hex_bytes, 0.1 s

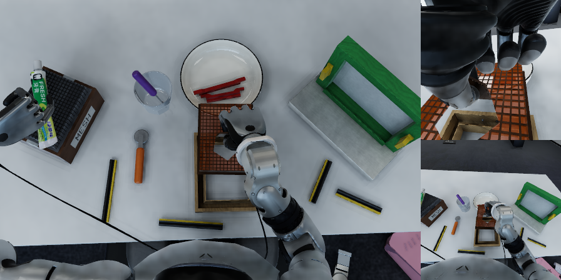R 29 848 233, -37 93 -3, 12 1 -99, 3, tips 9 -83 131, 6 -100 131, 13 -74 87, 27 -78 83, 40 -81 75. L -334 778 278, -15 59 80, 98 -3 21, 55, tips -9 62 136, -10 132 133, 5 79 82, 19 82 79, 34 82 75. Camera 947, 0 97 25, 100 0 0

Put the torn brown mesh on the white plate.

80375280081381083DFFF800800800800800800800800800800800800800800800800800800800800800509800800800800800800800800800800800800800800800
